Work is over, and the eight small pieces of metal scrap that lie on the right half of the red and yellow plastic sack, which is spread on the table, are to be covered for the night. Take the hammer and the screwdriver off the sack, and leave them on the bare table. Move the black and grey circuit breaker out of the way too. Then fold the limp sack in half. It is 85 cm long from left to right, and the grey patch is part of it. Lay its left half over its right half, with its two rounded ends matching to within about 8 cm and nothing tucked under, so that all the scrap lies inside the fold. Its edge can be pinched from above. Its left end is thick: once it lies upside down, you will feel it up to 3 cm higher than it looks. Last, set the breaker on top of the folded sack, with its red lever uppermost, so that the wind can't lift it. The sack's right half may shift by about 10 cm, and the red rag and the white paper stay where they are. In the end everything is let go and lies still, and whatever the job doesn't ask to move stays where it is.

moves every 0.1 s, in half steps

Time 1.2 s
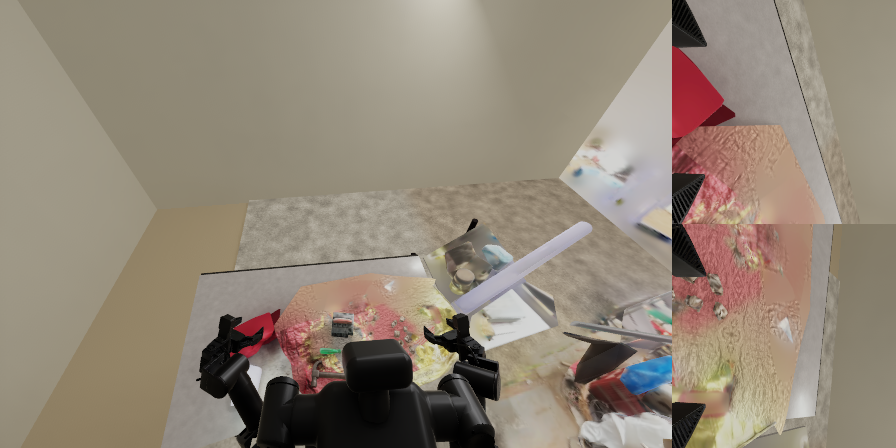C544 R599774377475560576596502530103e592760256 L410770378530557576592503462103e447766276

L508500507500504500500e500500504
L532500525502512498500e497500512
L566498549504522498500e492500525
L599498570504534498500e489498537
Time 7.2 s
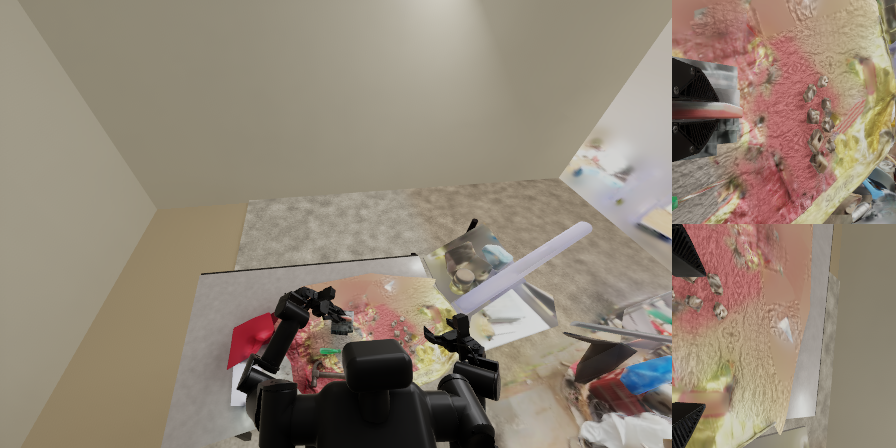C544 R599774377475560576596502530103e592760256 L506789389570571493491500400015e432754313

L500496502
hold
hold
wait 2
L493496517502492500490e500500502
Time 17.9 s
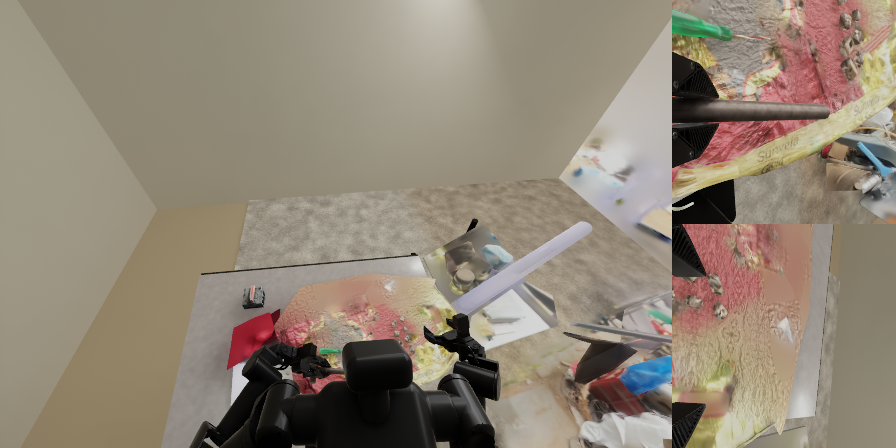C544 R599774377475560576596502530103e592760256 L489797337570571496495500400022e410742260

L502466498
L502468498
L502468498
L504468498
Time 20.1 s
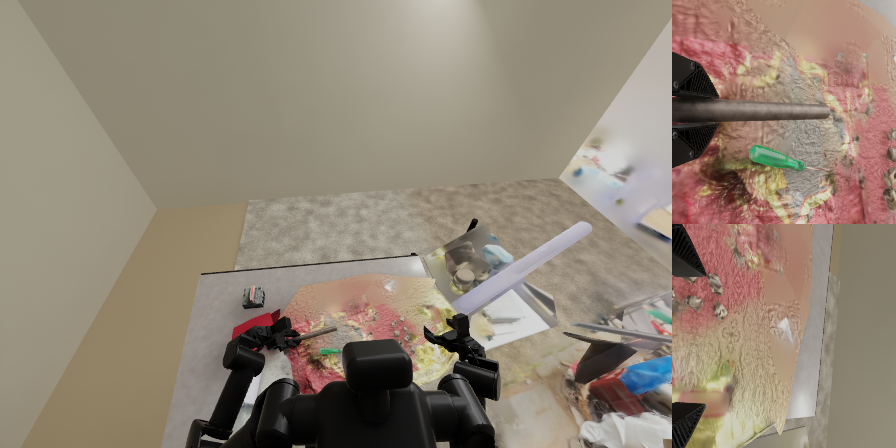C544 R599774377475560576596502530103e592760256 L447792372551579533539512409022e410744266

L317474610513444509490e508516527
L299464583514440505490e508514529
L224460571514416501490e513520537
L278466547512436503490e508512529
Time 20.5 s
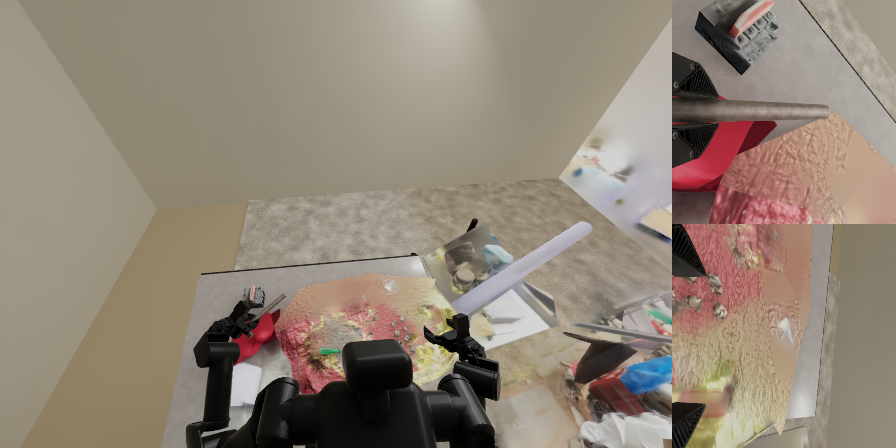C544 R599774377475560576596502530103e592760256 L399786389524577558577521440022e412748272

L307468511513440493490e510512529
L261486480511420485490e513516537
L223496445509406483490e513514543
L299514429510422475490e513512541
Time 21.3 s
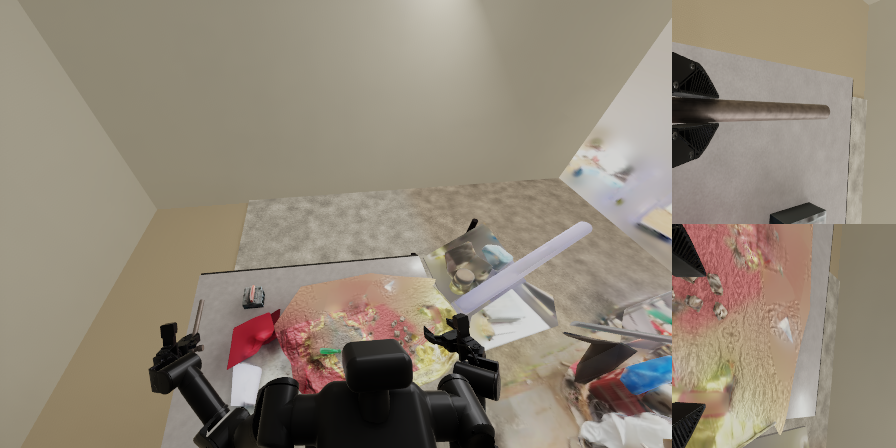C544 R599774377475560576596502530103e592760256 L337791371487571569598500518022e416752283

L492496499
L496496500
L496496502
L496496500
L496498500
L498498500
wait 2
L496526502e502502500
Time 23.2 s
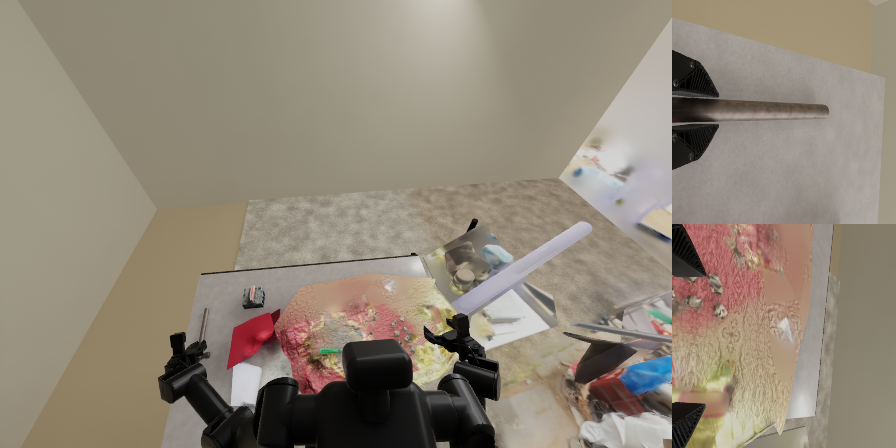C544 R599774377475560576596502530103e592760256 L336812372486571569598501519032e418753284

L500502500500500500524
L502506496500500500510
L502508496
L502506496
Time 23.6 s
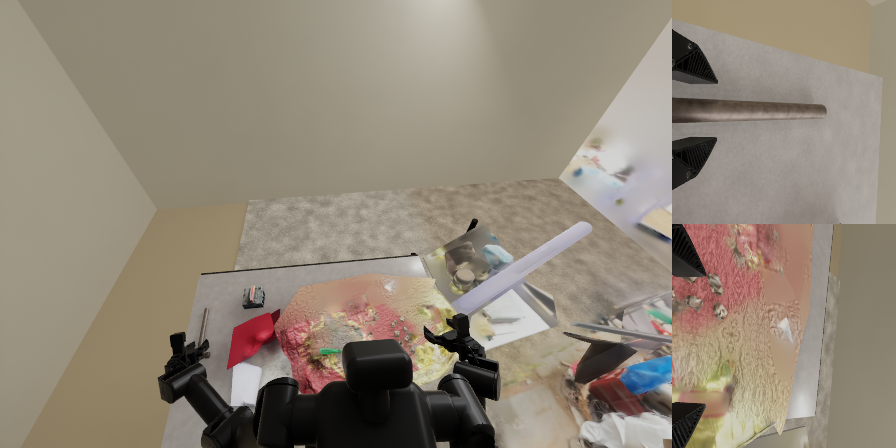C544 R599774377475560576596502530103e592760256 L336812372486570570598501518049e418753284

L502504498
hold
L500488498
L500476500
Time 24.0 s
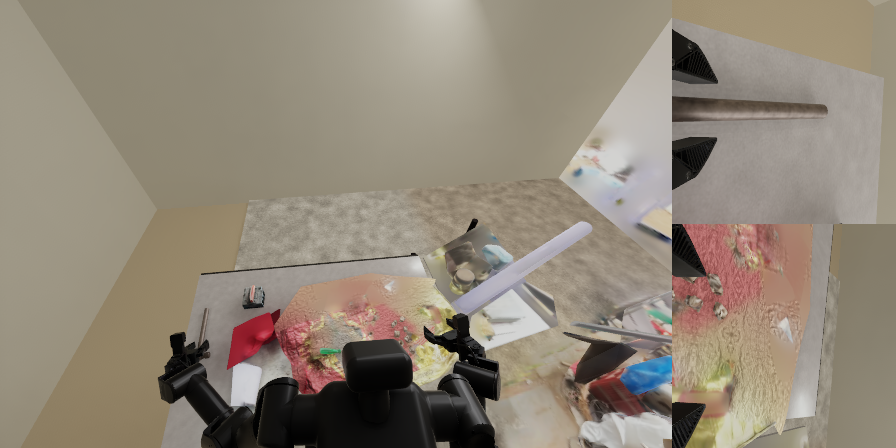C544 R599774377475560576596502530103e592760256 L336811371486571569598500519049e418753283

L498468500
L498470500
L498468500
L500468500
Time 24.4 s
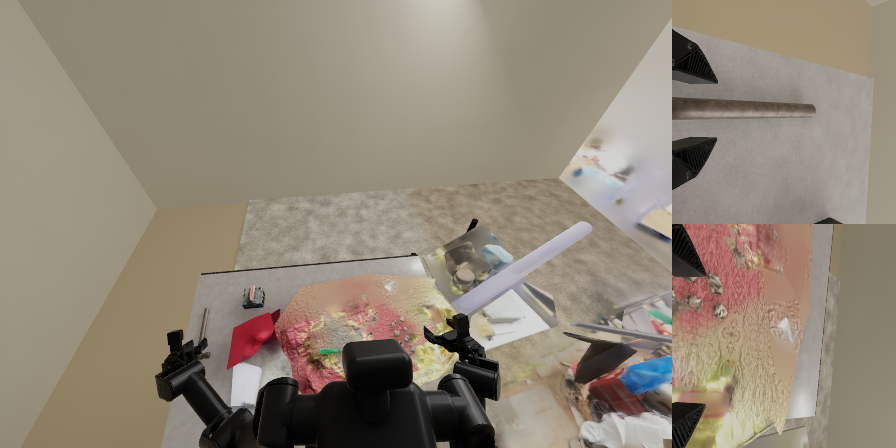C544 R599774377475560576596502530103e592760256 L336806371487571569598500519049e418753283

L498468500
L498474500
L498472500
L498470500
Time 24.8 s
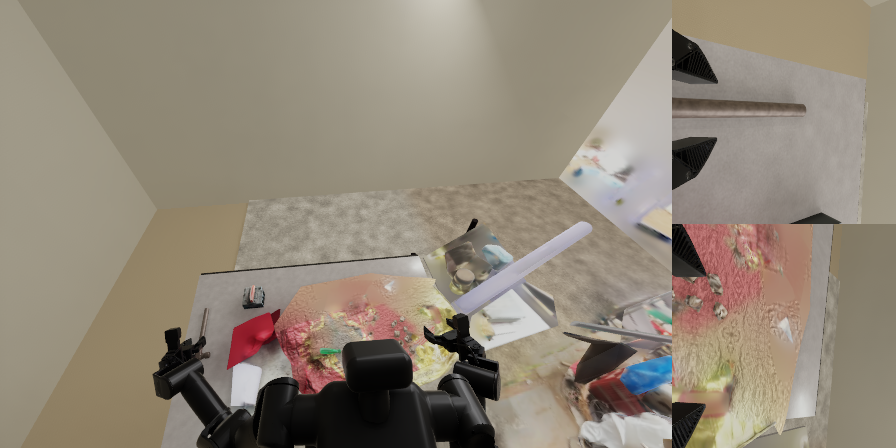C544 R599774377475560576596502530103e592760256 L337800371487571569598500519049e417752282

L496466500
L498468500
L498468500
L498468500
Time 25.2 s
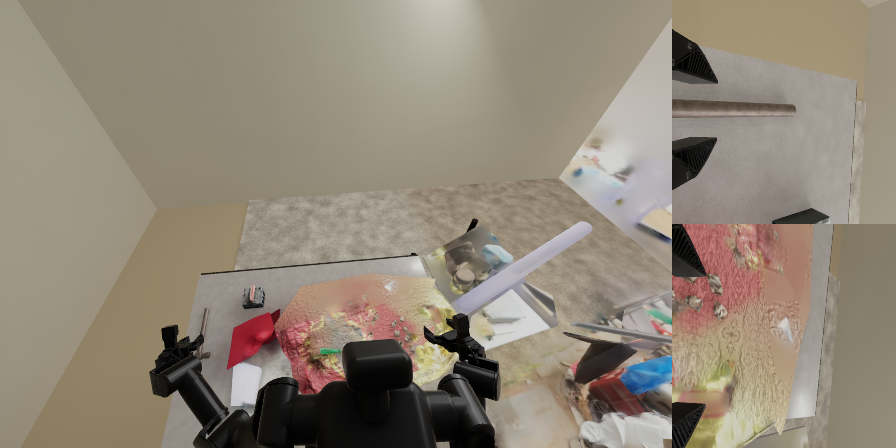C544 R599774377475560576596502530103e592760256 L336794371487571569598500519049e416752281

L498468500
L498474500
L498484502
L498494500
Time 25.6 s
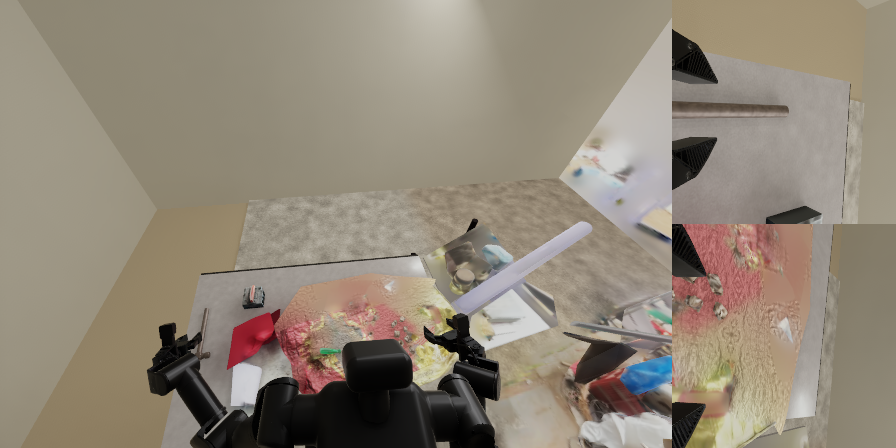C544 R599774377475560576596502530103e592760256 L336791371486571570598500519049e415751281

hold
hold
L505496508500504500500e496498502
L522488528500512504500e496496504
L546480556499522508500e494494506
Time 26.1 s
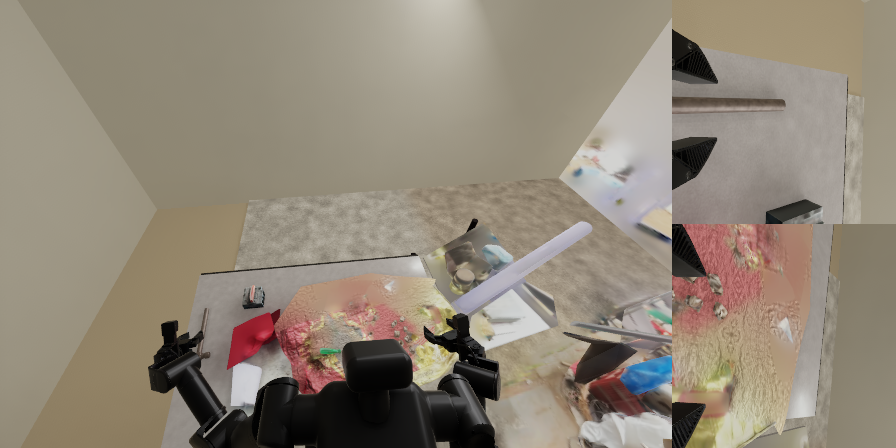C544 R599774377475560576596502530103e592760256 L339789375489571570599502513049e414750282

L576474584501534512500e491492509
L603470600501544514500e491492511
L632474606501550516500e489490513
L662478607501558516500e489488513
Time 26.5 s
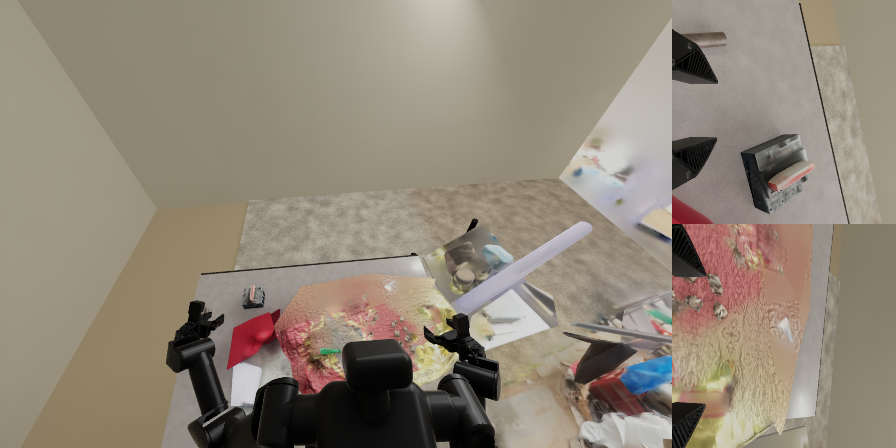C544 R599774377475560576596502530103e592760256 L363784395505570571597512481049e412748284

L692490593499564516500e487488515
L715502573499568514500e487488513
L735516546497572510500e487486513
L744530513494572506500e487486513
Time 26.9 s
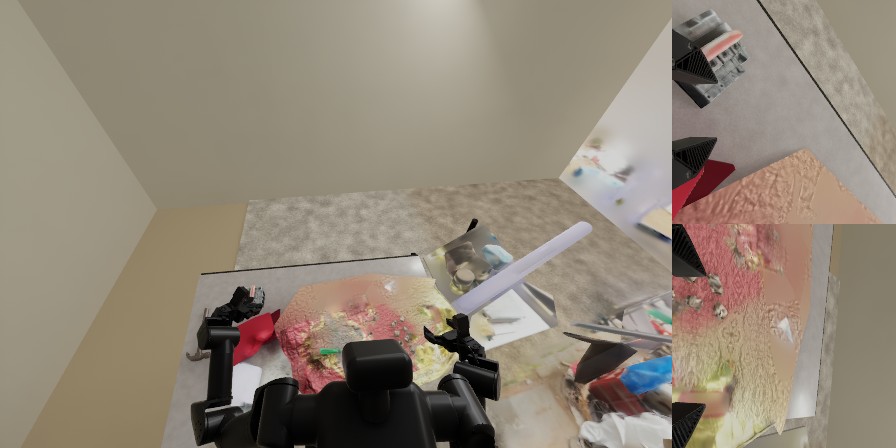C544 R599774377475560576596502530103e592760256 L408786408533572561576519437049e410746286

L744538478494572504500e487486511
L735544444492570501500e487488507
L719550412488566497500e488488505
L699546391488562495500e490488503
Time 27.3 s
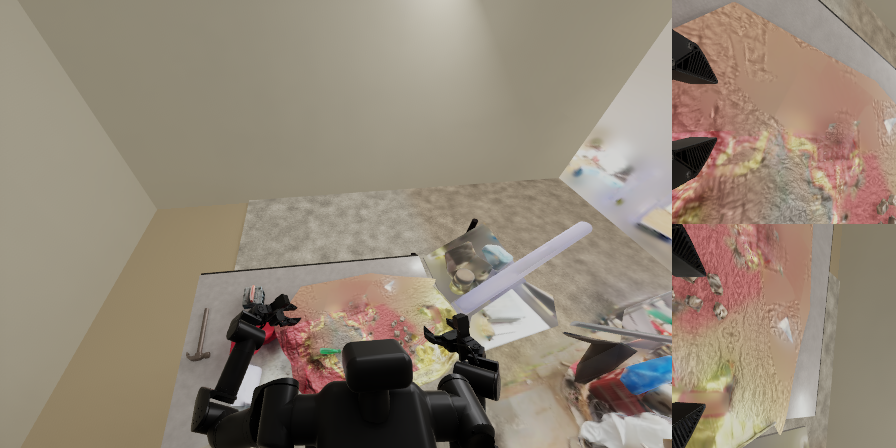C544 R599774377475560576596502530103e592760256 L456795395557574534537514408049e408744287

L672542377486556493500e490488501
L646534373487550491500e490490501
L615526380488542493500e492490501
L586518396488534493500e492492501
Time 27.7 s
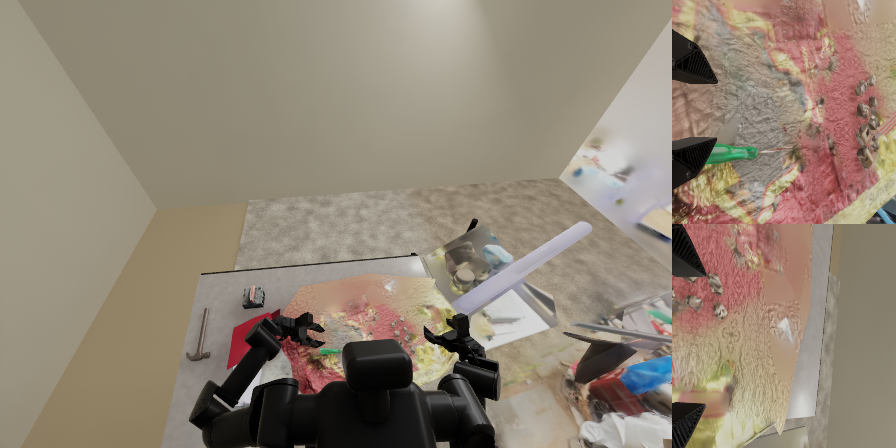C544 R599774377475560576596502530103e592760256 L484802370569572506505504400049e406742287

L560510420490524493500e494494502
L532506454494514496500e496496500
L513500481e498498500
L502500496
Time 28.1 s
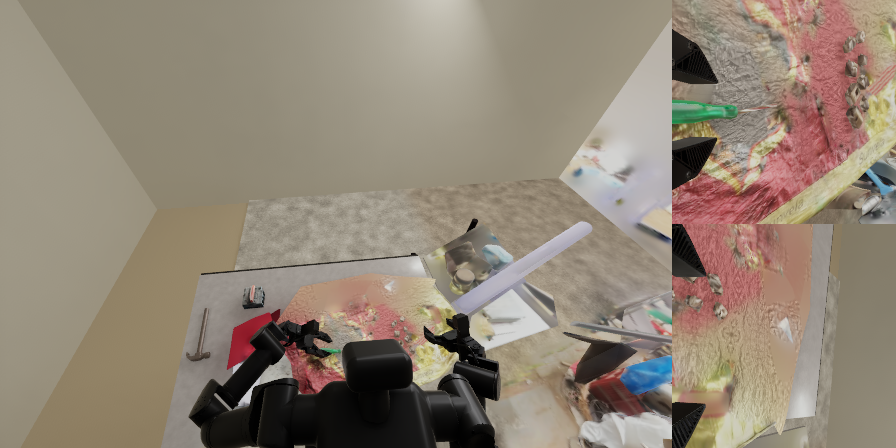C544 R599774377475560576596502530103e592760256 L490803361571571497496500400049e405741287

hold
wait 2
L500516502e504504502
L502550502e512512505
L502562500e516516505
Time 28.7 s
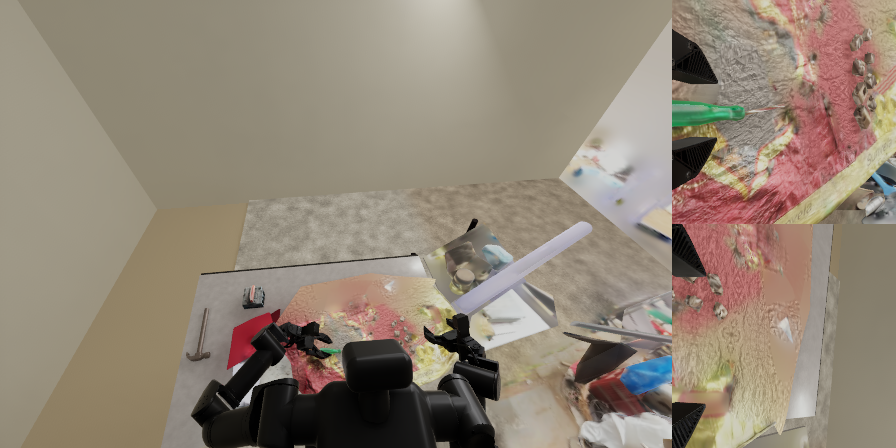C544 R599774377475560576596502530103e592760256 L490809361571571497496500400049e406742288

L502534496e510510503
L502506502
L502500504
hold
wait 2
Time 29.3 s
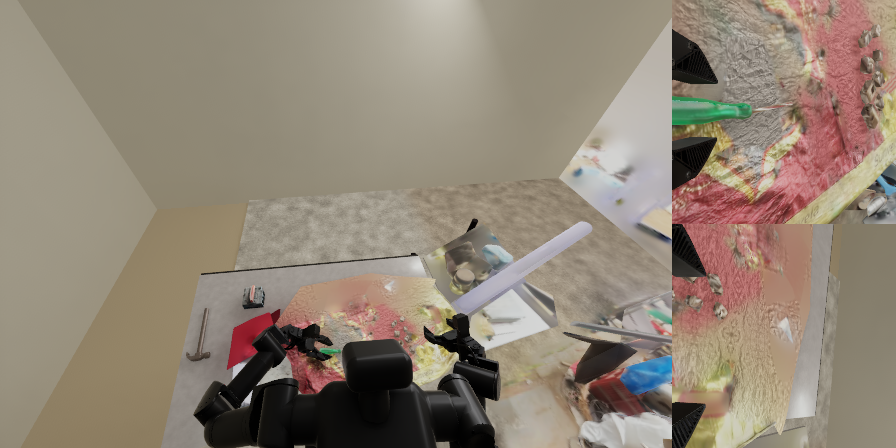C544 R599774377475560576596502530103e592760256 L491811361571571497496500400049e407743288

L500500502502502500460
L500500502502502500460
L500500500500500500460
L498502498498500502477
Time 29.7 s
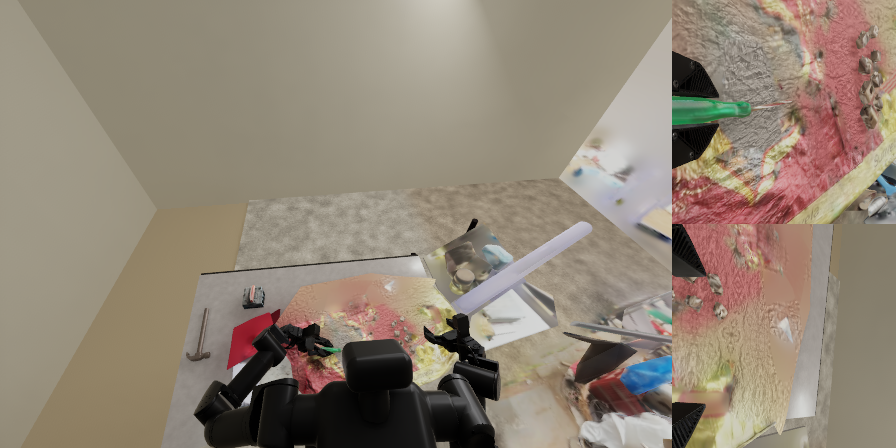C544 R599774377475560576596502530103e592760256 L491811362571570497495501400023e408743288

L498502498498500502477
L498502498500500500477
L498490498
L498478498
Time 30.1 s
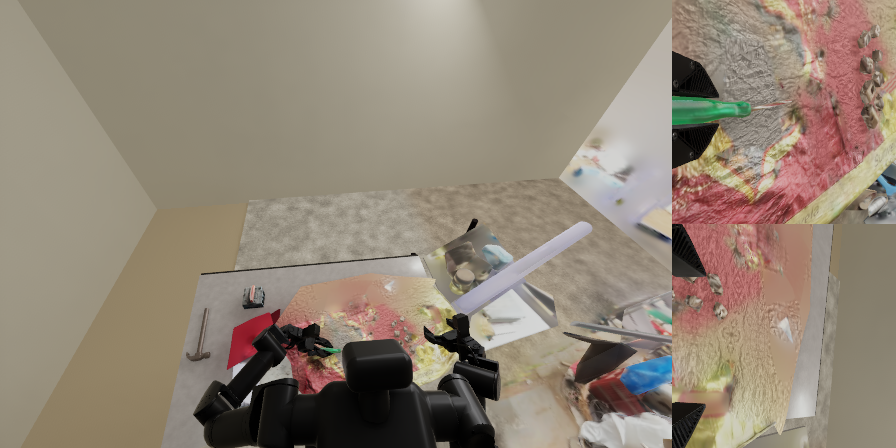C544 R599774377475560576596502530103e592760256 L490810361570571497496500400023e407743288

L500468500
L502464502
L502464502
L502466502
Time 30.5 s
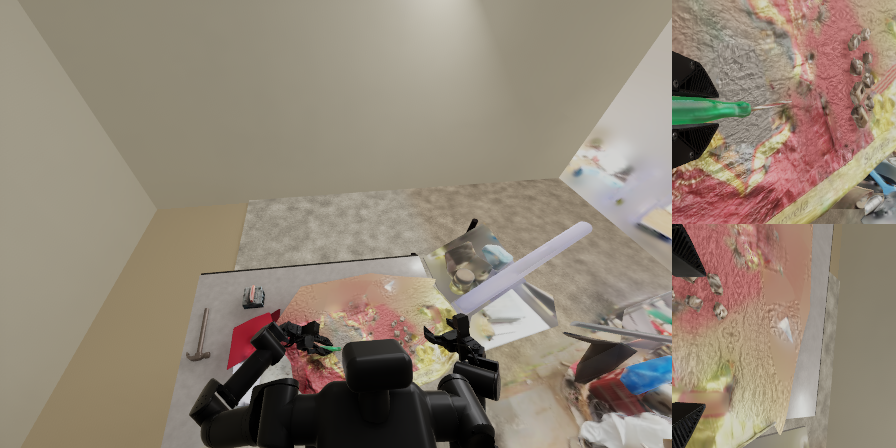C544 R599774377475560576596502530103e592760256 L490805361570571497496500400023e405741288

L502480502
L502490500
L502494500
L502494500
L502494502
L502494502
L502496500
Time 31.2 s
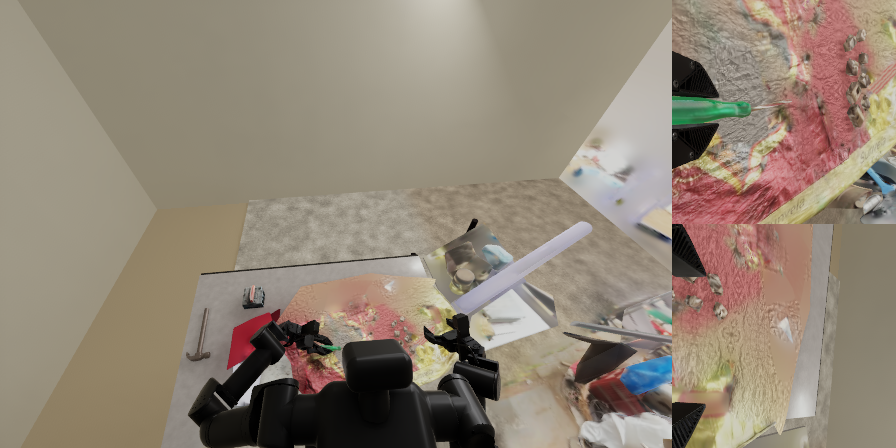C544 R599774377475560576596502530103e592760256 L490803361571571497496500400023e405740288

L502496502
hold
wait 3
L500500506e500500502
L502498520500492498490e502500506
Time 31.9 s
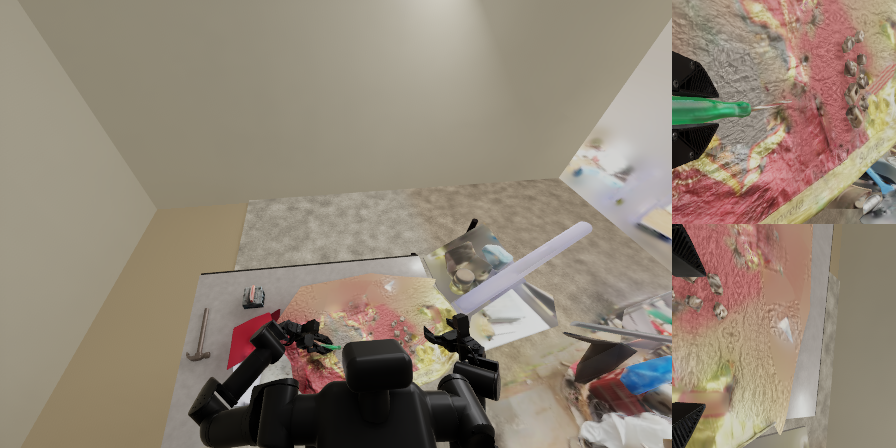C544 R599774377475560576596502530103e592760256 L491802362571570498497500400023e405740289

L503496544502482494490e503502510
L501494568505476492490e505502516
L497494588505470490490e506502523
L492490606505462488490e508502529
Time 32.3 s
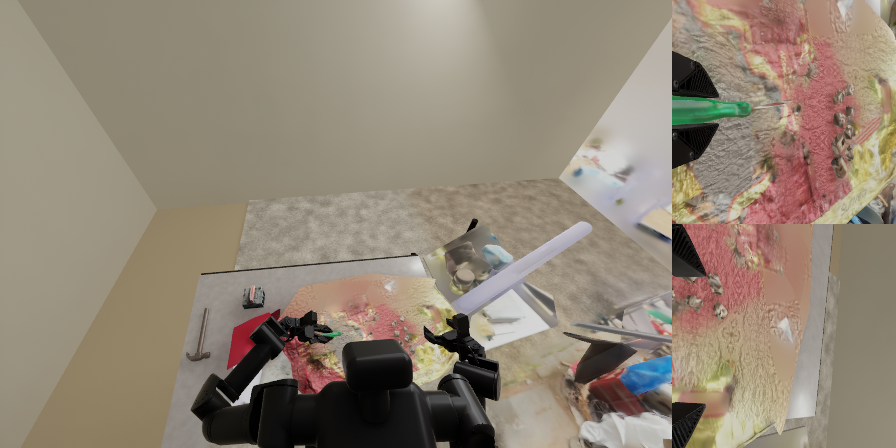C544 R599774377475560576596502530103e592760256 L491801375574566511513502401023e406741291

L481490621505456488490e510502533
L470488632505452490490e511500537
L457488639503448490490e511500541
L445488640503446492490e511496543
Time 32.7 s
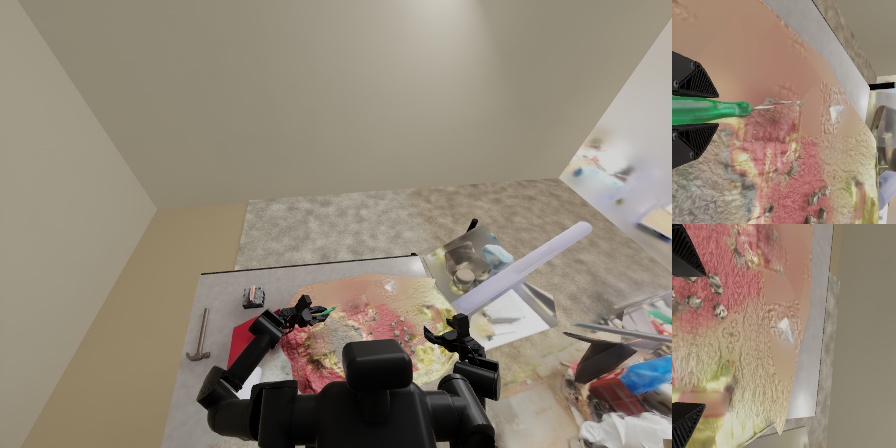C544 R599774377475560576596502530103e592760256 L485799401570559539547502412023e407741298

L429492637500444494490e513494545
L420492630500442496490e512492547
L408494623498442498490e512490547
L404496607494444500490e512486549
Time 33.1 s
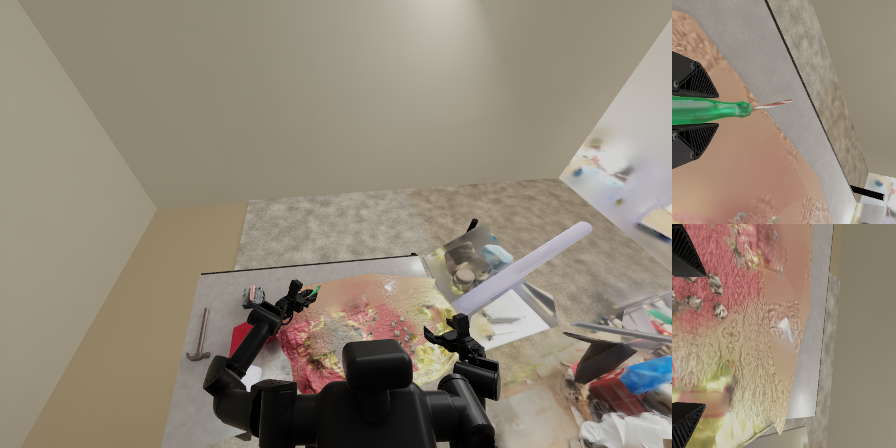C544 R599774377475560576596502530103e592760256 L465798430546558567583498445023e410739308

L399496595494444502490e512484547
L400496579494448504490e513482545
L403498563492452503490e513482543
L410496547490456503490e511482539
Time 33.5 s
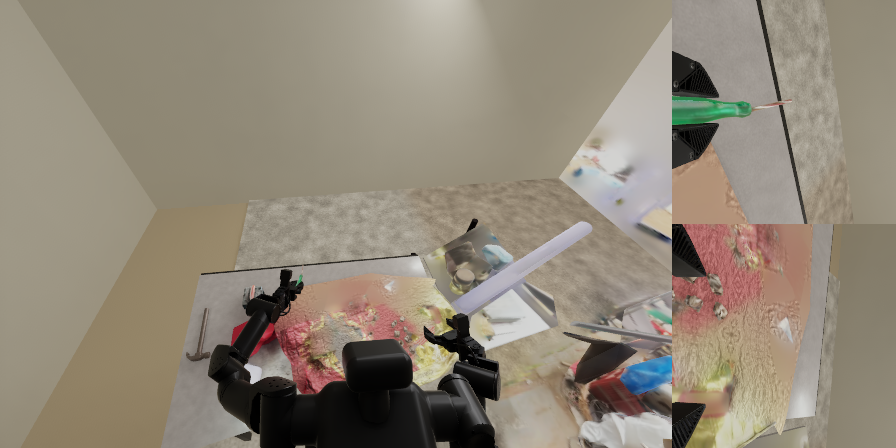C544 R599774377475560576596502530103e592760256 L444799445517564575598497480023e412736317

L417496536490460505490e511480537
L430494527490466505490e510482533
L440494518492472503490e508484527
L453492510494478504490e506486521
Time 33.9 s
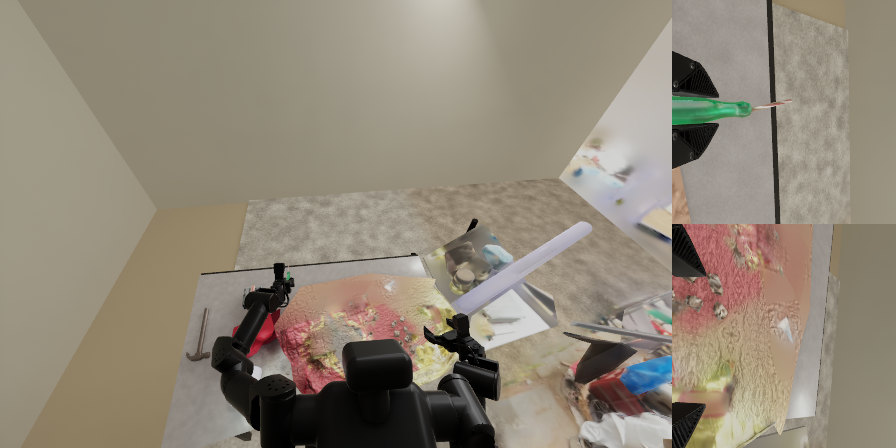C544 R599774377475560576596502530103e592760256 L431799449500569573600498502023e414733322

L465496505494484504490e505490514
L482498505496492502490e503494510
L492498503e502498504
L496502500
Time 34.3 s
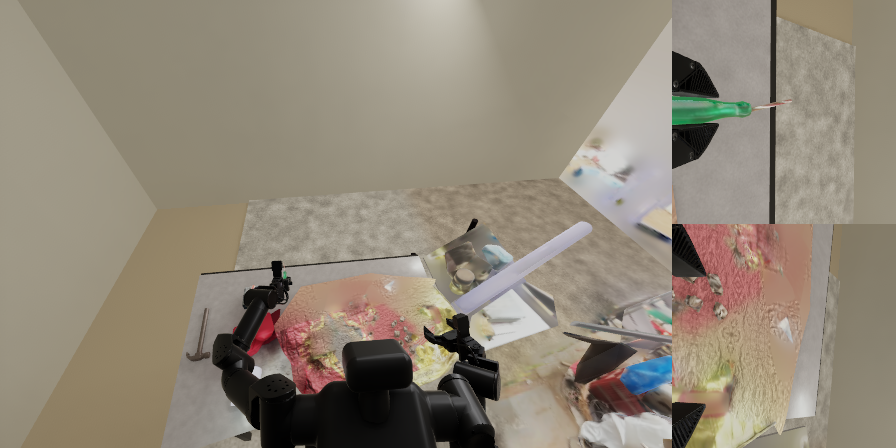C544 R599774377475560576596502530103e592760256 L427798449494571570600500509023e415731324

hold
hold
hold
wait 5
L500532502e510508503
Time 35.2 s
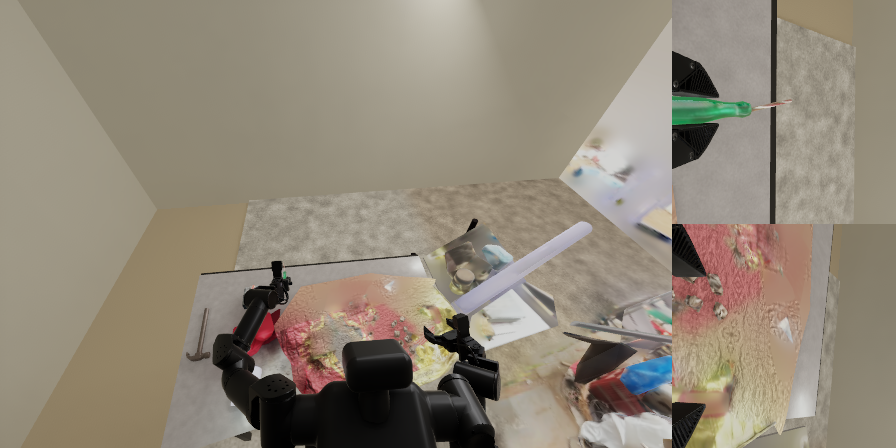C544 R599774377475560576596502530103e592760256 L426799450493571570600500510023e415732324

L500588502e527522510
L505606492e533524511
L507566488e520514506
L504514498
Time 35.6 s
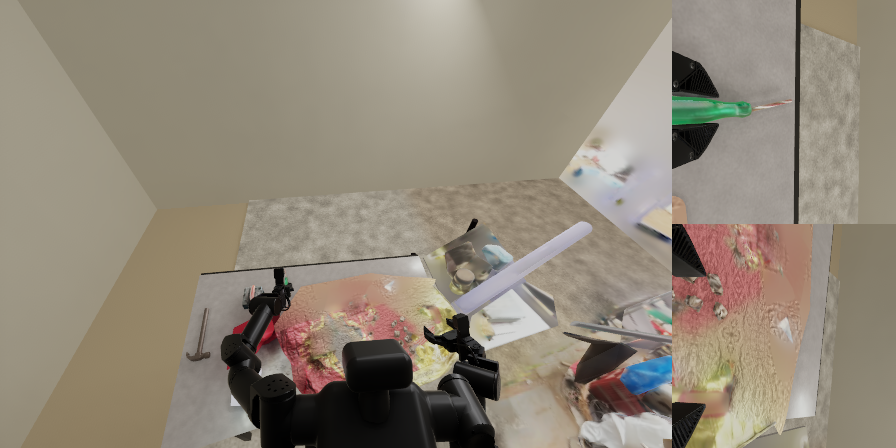C544 R599774377475560576596502530103e592760256 L426813449493571570600500510023e419735326

L502500500
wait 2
L502500500500500500517
L500500500500500500517
L500500500500500500515
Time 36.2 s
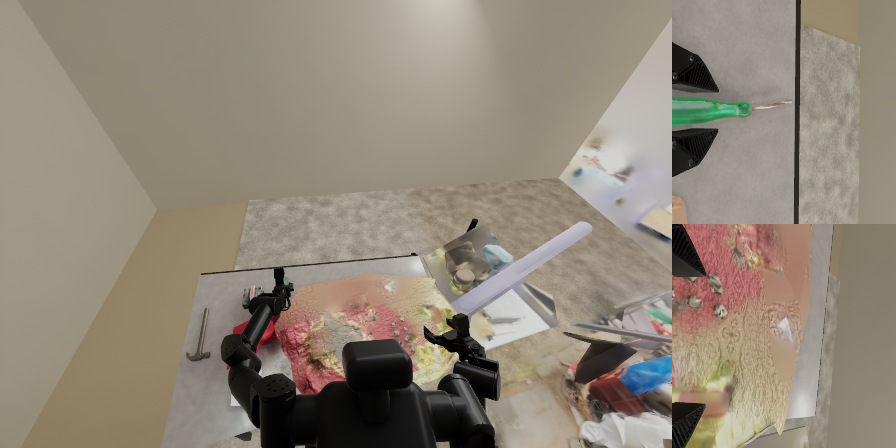C544 R599774377475560576596502530103e592760256 L426813449493571570600500510035e420735326

L500500500500500500506
hold
hold
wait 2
L500488500
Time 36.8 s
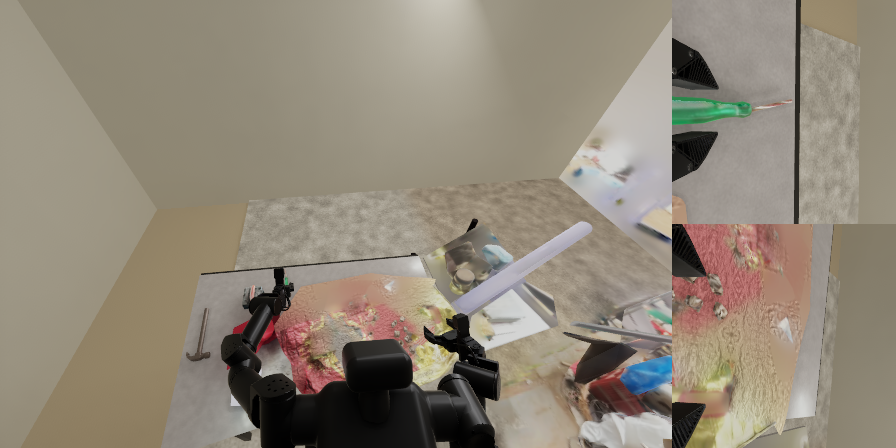C544 R599774377475560576596502530103e592760256 L427813449493571570600500510039e419735326

L500476500
L498468502
L498466502
L498468500
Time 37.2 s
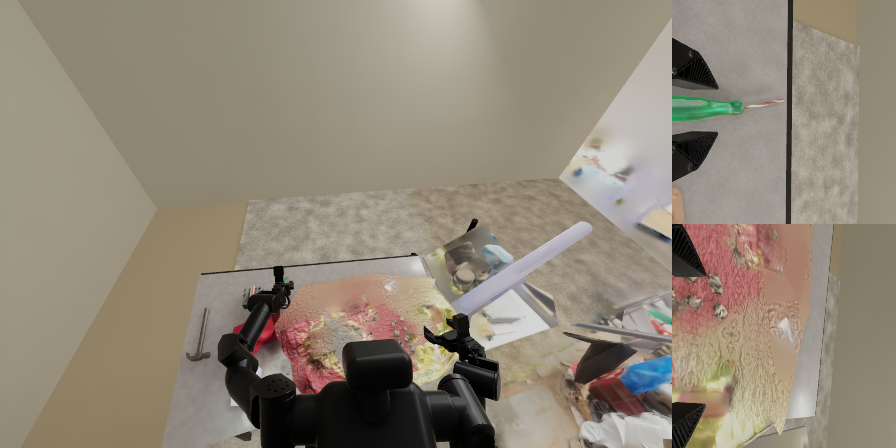C544 R599774377475560576596502530103e592760256 L427807449493571570600500510039e417733325

L498468502
L496468502
L496466502
L496466502
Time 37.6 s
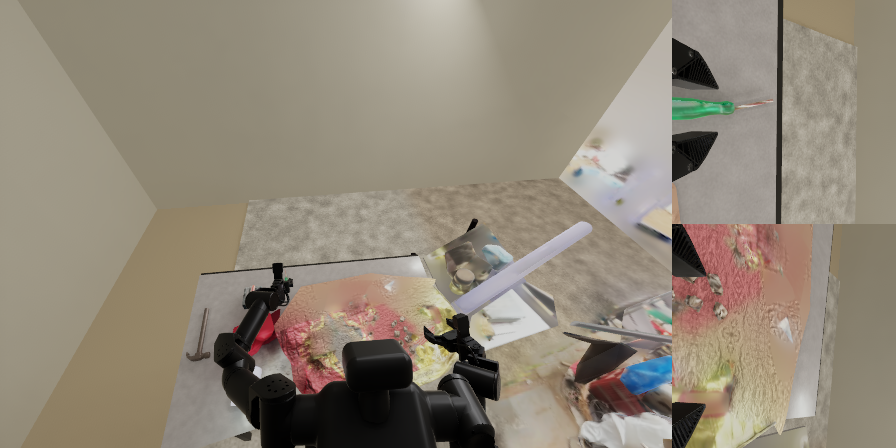C544 R599774377475560576596502530103e592760256 L427801449493571570600500510039e415731325

L498468502
L498480502
L498490502
hold
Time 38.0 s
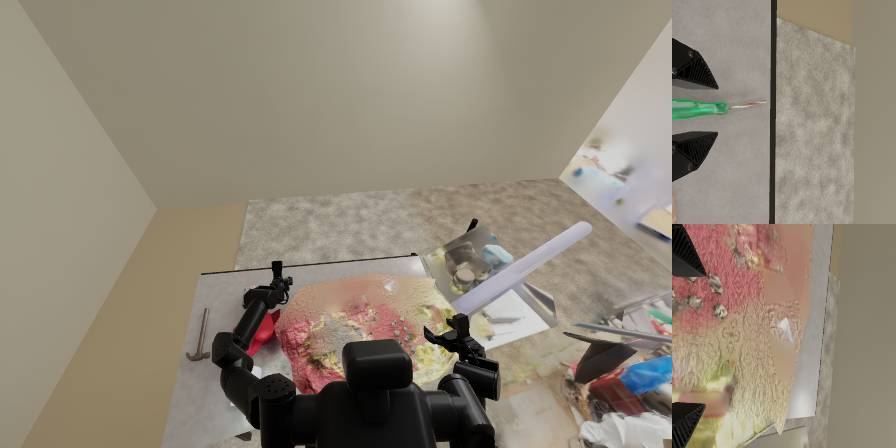C544 R599774377475560576596502530103e592760256 L427798449493571570600500510039e413730324

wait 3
L498494496e494498496
L499484486e481488489
L498472468498500500500e465474479
L498464448494502500500e452462470
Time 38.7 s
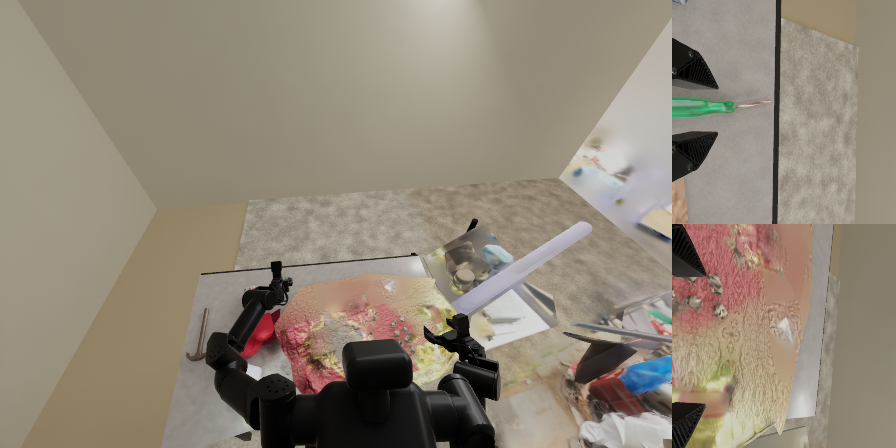C544 R599774377475560576596502530103e592760256 L428794444494572569600499510039e409726321

L498462426490502499500e443450462
L498474398482500501500e440442451
L498486369476500500500e442438443
L499494350472500500500e445436436
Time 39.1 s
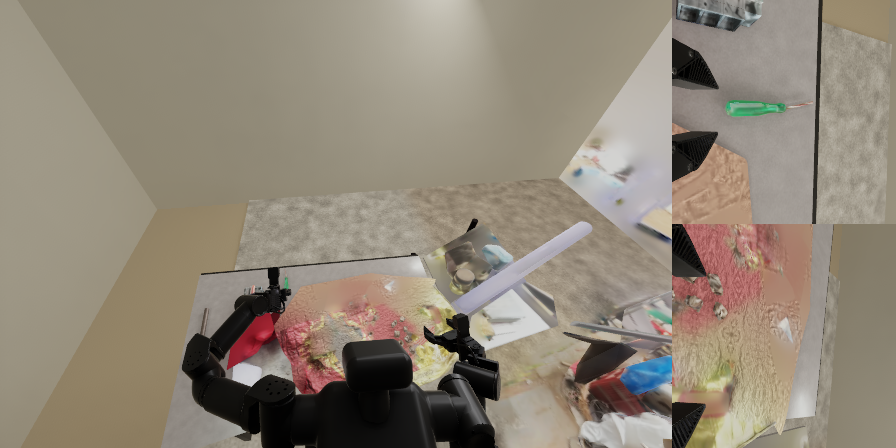C544 R599774377475560576596502530103e592760256 L429790421496582557599498510039e398715312

L498504337470500502500e453436434
L500508338468500502500e463442437
L501506354470498500500e472452444
L501502384478496500500e481462454
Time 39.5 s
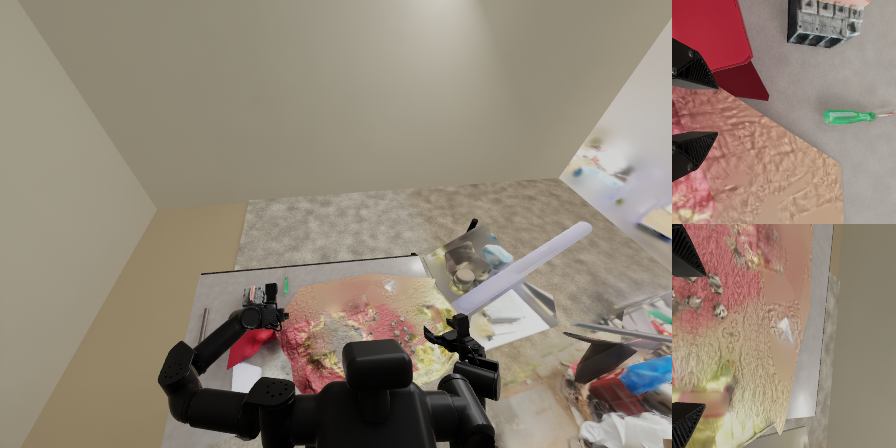C544 R599774377475560576596502530103e592760256 L431792390496593538599500512039e391705300

L499500428486498501500e488476469
L498500472e495490488
L498500496
hold
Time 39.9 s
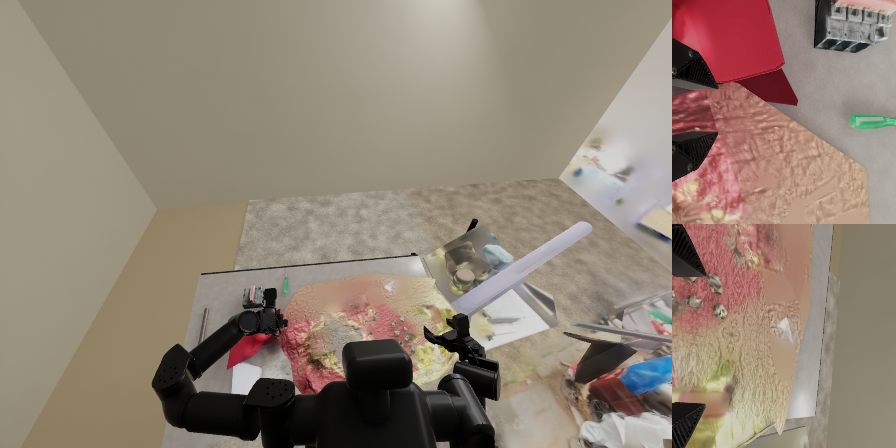C544 R599774377475560576596502530103e592760256 L431792383495594533599501512039e389703297

hold
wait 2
L498530502e502510504
L498588502e509528515
L503610492e511536519
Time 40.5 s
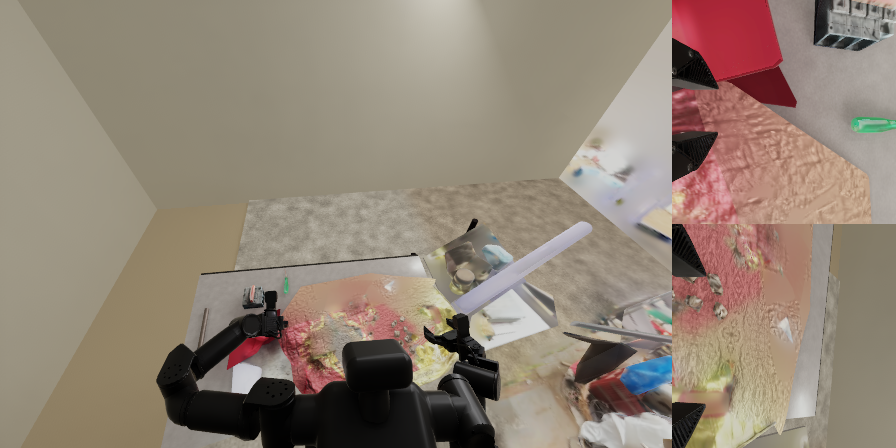C544 R599774377475560576596502530103e592760256 L430801385495594535599501512039e390705299

L507568485e507522511
L504518494
hold
hold
hold
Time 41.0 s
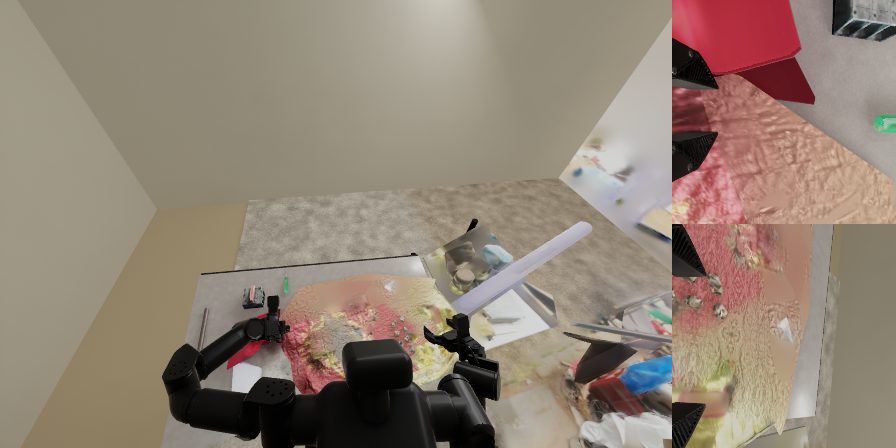C544 R599774377475560576596502530103e592760256 L430806383495594533599501512039e391707300

L500502500500500498461
L500502500500500498461
L498500500500500500472
L500500500500500500491
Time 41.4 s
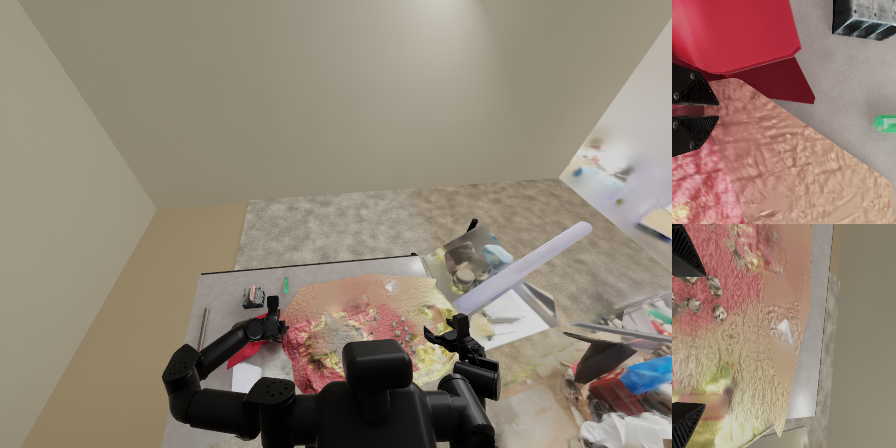C544 R599774377475560576596502530103e592760256 L430807383496594534599500512009e391707300

L500500500500500500492
L500500500500500500492
L500488500
L500476500
L500468502
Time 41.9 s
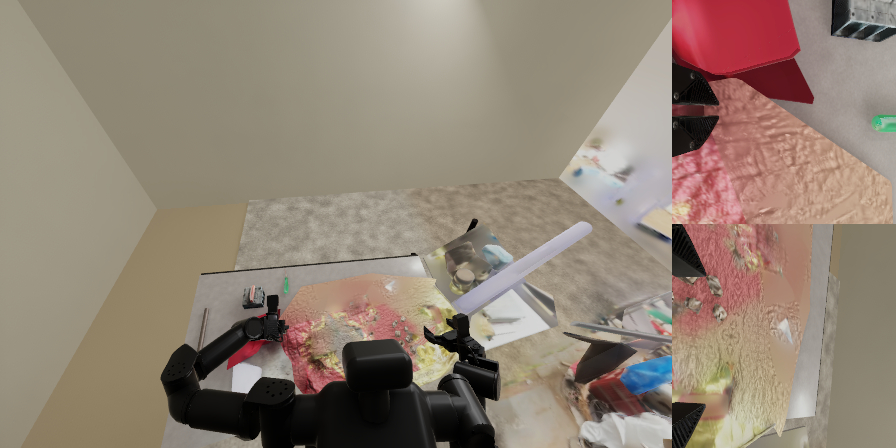C544 R599774377475560576596502530103e592760256 L431804383496594533599500512009e391706299

L498468502
L498468502
L498466502
L498466504
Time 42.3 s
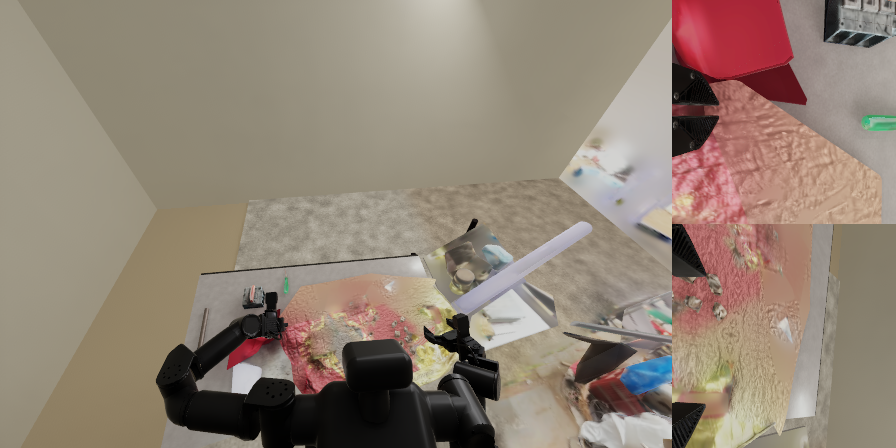C544 R599774377475560576596502530103e592760256 L430798383496594533599500512009e390704298

L498474504
L498474502
L498472500
L498468502
